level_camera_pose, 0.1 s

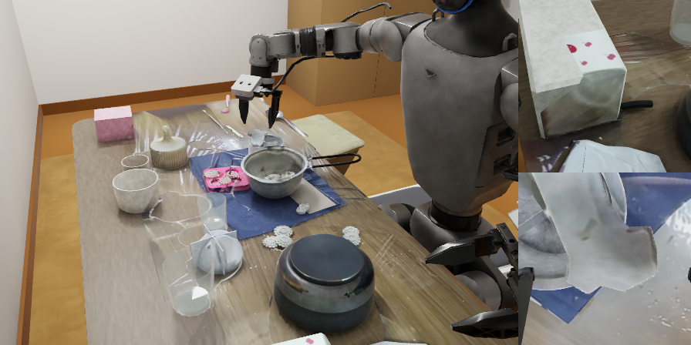R -5 427 991, -8 98 -17, -89 1 46, 63. L 191 332 342, -96 27 4, 1 -8 100, 82. Camera 505, 0 50 87, 100 0 0
R499607498492598483411501546063 L548583336404527504501492600082

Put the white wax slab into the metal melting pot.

R499607499494599484411501545062
